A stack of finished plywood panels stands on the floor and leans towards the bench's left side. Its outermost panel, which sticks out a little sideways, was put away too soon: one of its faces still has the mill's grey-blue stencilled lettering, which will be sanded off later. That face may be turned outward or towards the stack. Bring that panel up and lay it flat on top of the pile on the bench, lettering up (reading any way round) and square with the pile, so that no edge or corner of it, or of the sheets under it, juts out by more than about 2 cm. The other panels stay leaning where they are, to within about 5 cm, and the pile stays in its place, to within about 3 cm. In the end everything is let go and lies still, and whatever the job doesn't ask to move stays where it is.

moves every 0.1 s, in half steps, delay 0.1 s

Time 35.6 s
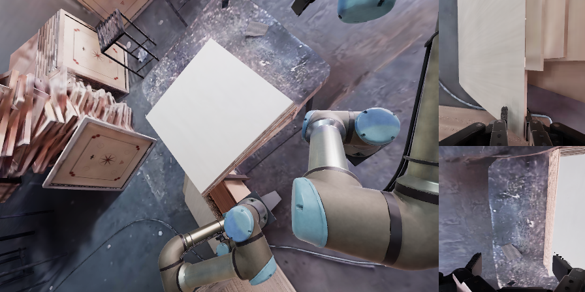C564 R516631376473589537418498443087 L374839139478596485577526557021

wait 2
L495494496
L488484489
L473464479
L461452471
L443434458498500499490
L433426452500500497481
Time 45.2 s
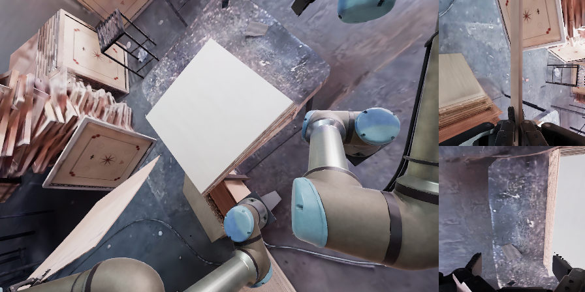C564 R516631376473589537418498443087 L287605174465574558463433564005

L575436606532504518496
L586482615522518511496
L587506619516526509495
L589530617510536504495
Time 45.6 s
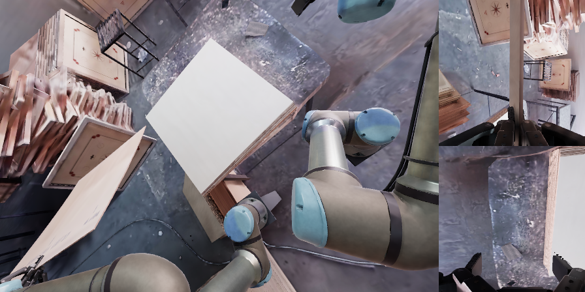C564 R516631376473589537418498443087 L302598193465561571473421555006

L592536617510540504495
L590540616507546501495
L586540615504550501495
L578532608503554500495
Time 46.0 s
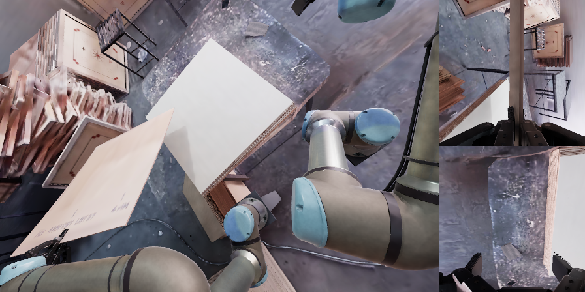C564 R516631376473589537418498443087 L318605214485557581490418556006

L572526600503554500495
L563514592503554500495
L557510590503554500495
L554504593501554498495
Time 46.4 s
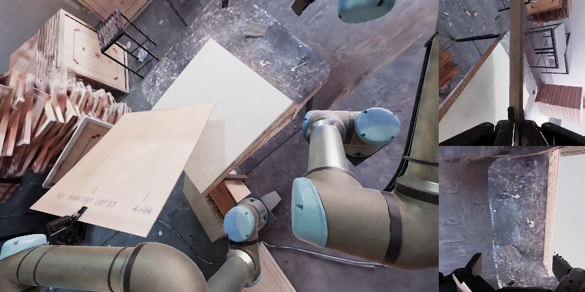C564 R516631376473589537418498443087 L330609232513556582510417555006

L553502597501554498495
L553500613501552498495
L554500624501552498495
L553502637500548497495
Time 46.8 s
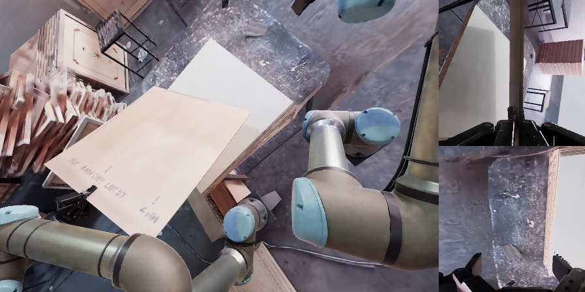C564 R516631376473589537418498443087 L341608251540556573527417549006

L549506638501544498495
L541514642501536498495
L532520642501530498495
L519530639500524497495
